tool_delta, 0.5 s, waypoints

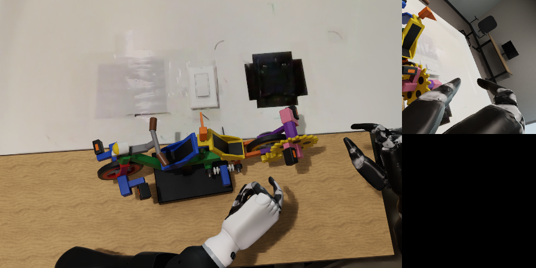R 252 792 301, -76 15 64, 28 -80 53, 20, tips 15 89 169, 14 128 188, 6 91 124, -8 97 116, -31 110 118. L 106 903 241, 8 46 88, 89 -44 15, 40, tips -12 92 164, -12 152 170, -3 110 116, 11 112 111, 35 114 109. Camera 1118, 0 94 35, 100 0 0

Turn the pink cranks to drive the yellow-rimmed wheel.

R500500500500500500503t500501500i500500500 L487546499501502506508t500501500i500500500
